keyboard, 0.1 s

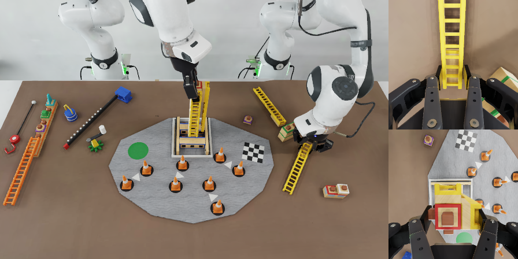R 24 622 599, 26 97 -1, 1 -1 -100, 67. L 443 863 553, 6 100 7, -86 2 51, 37. Camera 890, 3 81 59, 100 -3 0

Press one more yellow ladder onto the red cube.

R> x39 L> x4
